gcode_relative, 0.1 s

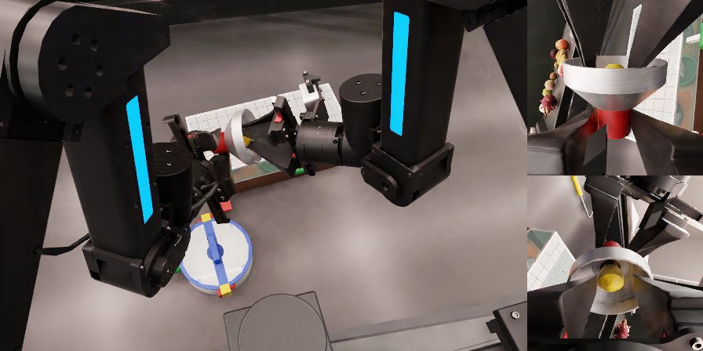R 350 -17 240, 51 79 -34, 15 31 94, 35. L 364 24 219, 78 -46 -43, -56 -19 -81, 30. Camera 32 38 713, 47 -11 -88, -24 -97 0

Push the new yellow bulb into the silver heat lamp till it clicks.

T1 G91 G1 X-3.2 Y-8.3 Z3.9 A0.2 B-0.1 C0.0 S35.3
T2 G91 G1 X-0.9 Y-0.5 Z-0.4 A9.2 B-4.3 C-4.9 S0.0
